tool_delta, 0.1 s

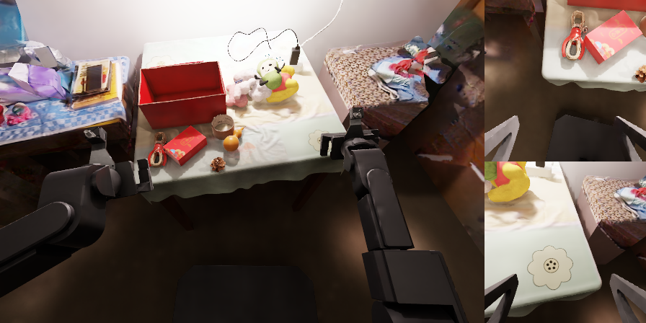R 300 512 388, 10 53 84, 99 -16 -2, 99. L -264 451 214, -10 87 49, 98 -1 22, 99. Base. Camera 621, 1 86 50, 100 -1 0

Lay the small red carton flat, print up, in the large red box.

R500500500500500500500 L500500500500500500500 B510499496
